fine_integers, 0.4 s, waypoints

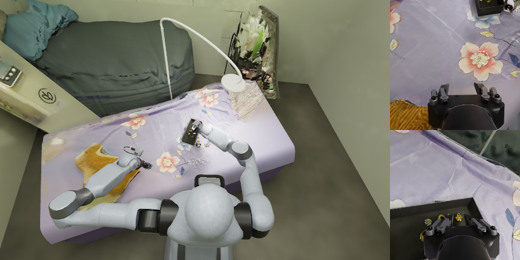R 750 71 36, 60 34 -72, 74 -58 34, 28. L 390 363 117, 34 -16 -93, -42 -91 0, 61. Camera -123 40 1439, 51 1 -86, 3 -100 1
74951,7137,3595,-25344,-14425,-11685,2757,39025,36265,11688,29362,-6476,5751,6086

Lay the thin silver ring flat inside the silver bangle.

71570,3955,8498,-25631,-15521,-10051,2660,39039,36268,11690,29361,-6475,5756,6217
